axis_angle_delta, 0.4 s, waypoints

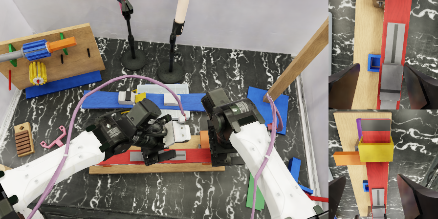R 277 -186 172, 6 -25 -97, -99 -13 -3, 79. L 269 -29 153, 13 -65 -75, -98 -20 0, 67. Camera 57 -41 893, 41 3 -91, 10 -100 1

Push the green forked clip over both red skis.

right position: -0.6 -0.2 -0.1; rotation: -0.31 0.93 -0.22 1.6; gripper: 7.9
left position: -1.6 13.7 3.9; rotation: 0.46 0.53 0.72 29.5; gripper: 6.8
